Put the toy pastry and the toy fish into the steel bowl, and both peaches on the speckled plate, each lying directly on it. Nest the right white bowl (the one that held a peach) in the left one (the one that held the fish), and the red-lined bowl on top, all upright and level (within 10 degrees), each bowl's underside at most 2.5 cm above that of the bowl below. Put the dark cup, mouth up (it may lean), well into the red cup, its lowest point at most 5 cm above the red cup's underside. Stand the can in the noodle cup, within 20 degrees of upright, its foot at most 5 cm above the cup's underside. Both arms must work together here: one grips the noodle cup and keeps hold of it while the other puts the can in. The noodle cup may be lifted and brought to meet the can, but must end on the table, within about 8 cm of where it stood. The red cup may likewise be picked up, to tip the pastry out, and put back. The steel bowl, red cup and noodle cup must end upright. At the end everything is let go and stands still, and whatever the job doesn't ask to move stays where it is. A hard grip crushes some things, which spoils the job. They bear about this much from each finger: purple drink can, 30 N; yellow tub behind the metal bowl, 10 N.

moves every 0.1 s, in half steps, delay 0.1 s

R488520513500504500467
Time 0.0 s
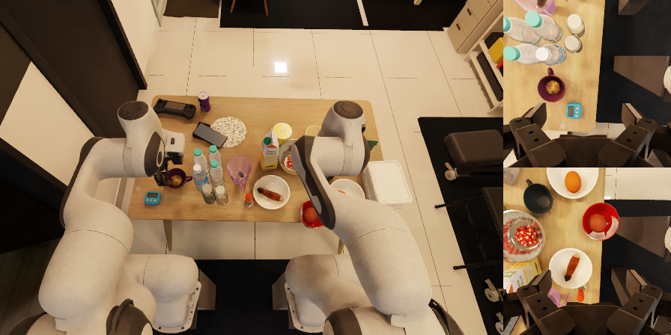C563 R559721358499600499501499400085e560636241 L434722358501600501503501400085e434637239

R475540528500508500467
R464558537500508500470
R464558537500510500480
R467554532500510500490
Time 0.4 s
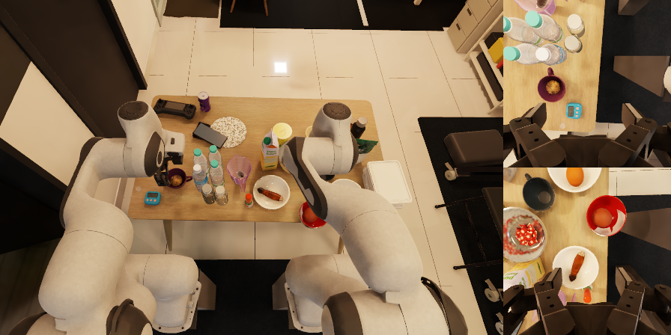C563 R554729363499600499496499400057e559633248 L434722358501600501503501400085e434637239

R466554529500510500500
R466560529500510500500
R467558527500510500500
R468560524500510500500
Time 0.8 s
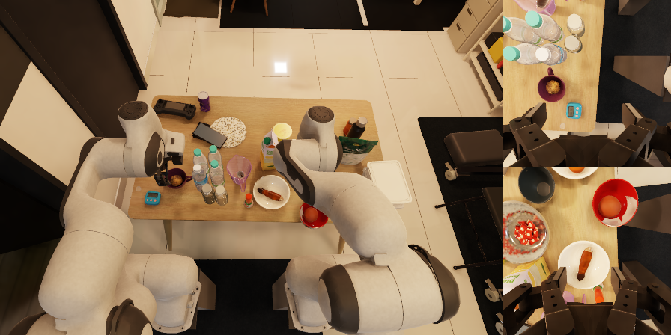C563 R547741369499600499489499401051e558630260 L434722358501600501503501400085e434637239

R466560521500510500500
R467562519502512499500
R468564517502512499500
R469564513500510500500
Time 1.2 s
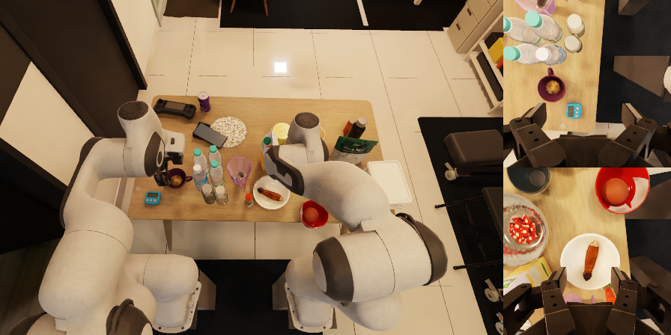C563 R541753373499600500481499402051e556629273 L434722358501600501503501400085e434637239

R471566512500510500500
R472564510500510500500
R471566506501510498500
R472566502501510498500
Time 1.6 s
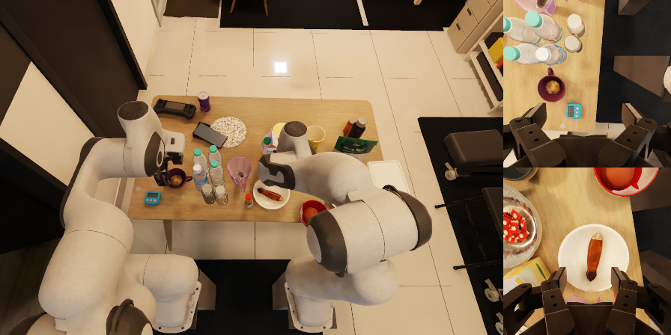C563 R535766375499600499473499404051e555630287 L434722358501600501503501400085e434637239

R472566504501510498500
R473566500500510500500
R473564498500510500500
R485540500502506501500
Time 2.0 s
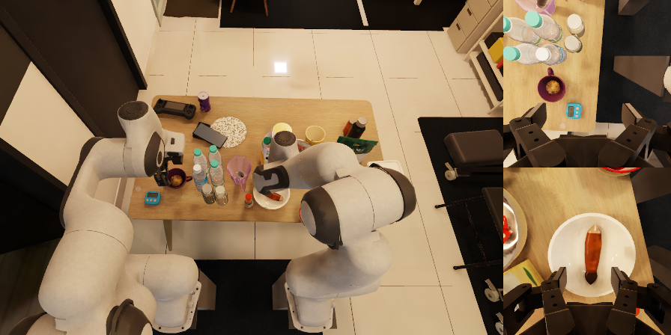C563 R529780374500600499466499406051e554633299 L434722358501600501503501400085e434637239

R488534498502506499500
R490530499501506498500
R485540493498504499500
R488532498
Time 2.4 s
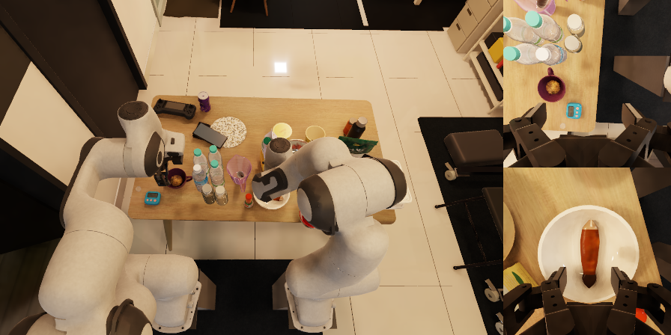C563 R526787373500600500463500407051e553636307 L434722358501600501503501400085e434637239

R499520504502502501500
R499518502
R498520499
R500520500
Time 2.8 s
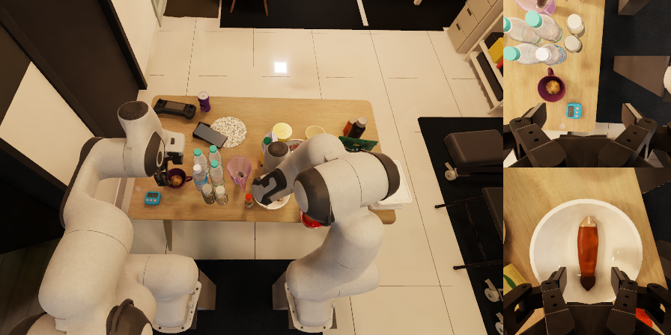C563 R525792373500600500462500408051e552638312 L434722358501600501503501400085e434637239

R501514502
R499516502
R499516502
R499512502
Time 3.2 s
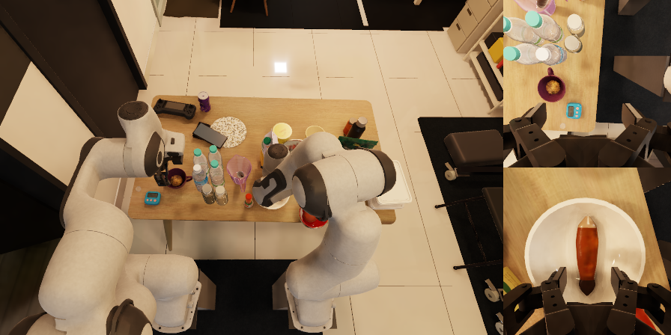C563 R525795373500600500462500408051e551640314 L434722358501600501503501400085e434637239

R499506502
hold
hold
hold
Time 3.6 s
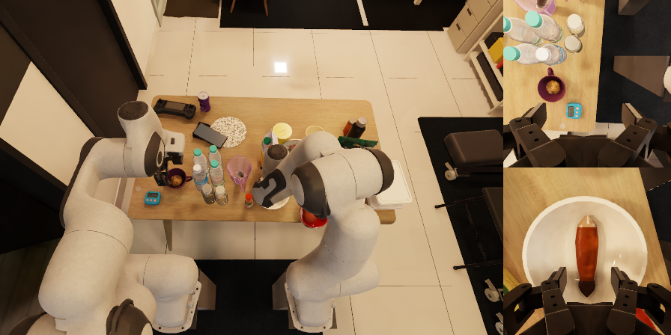C563 R525796373500600500462500408051e551640316 L434722358501600501503501400085e434637239

hold
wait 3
R504520501
R504538501500496500500
R504534501
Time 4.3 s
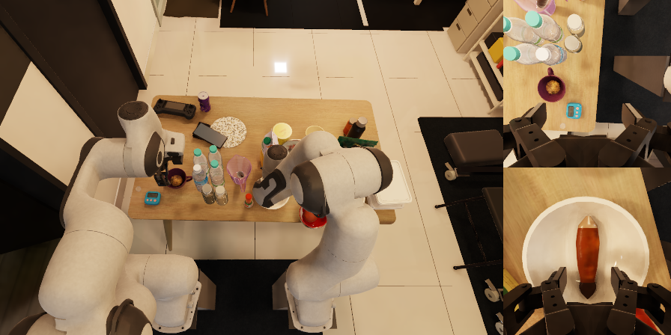C563 R525798373500600500462500407051e550641317 L434722358501600501503501400085e434637239

R501526502
R501518502
R498524499
R498524499
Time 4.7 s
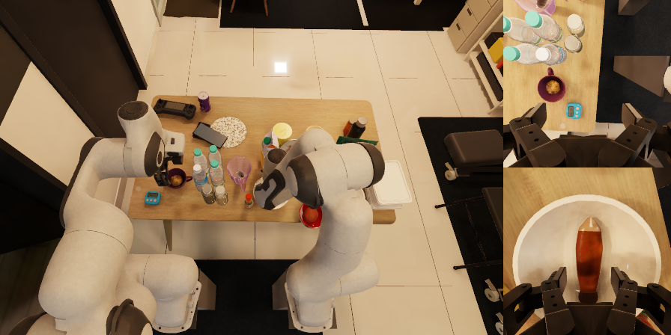C563 R526804373500600500463500407051e549645322 L434722358501600501503501400085e434637239

R501516502
R501512502
R500514500
R498512501
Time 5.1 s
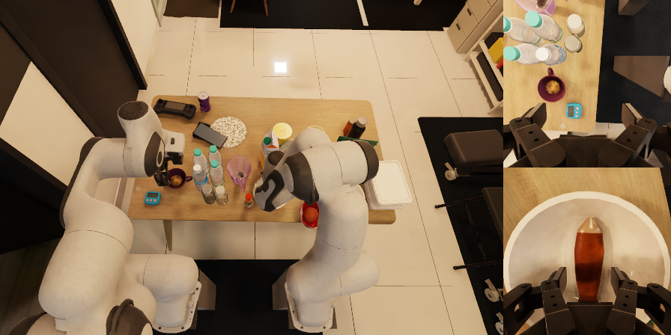C563 R526808373500600500463500407051e548648326 L434722358501600501503501400085e434637239

R500512500
R499512502
R500508500500500500460
R498502501500500500460
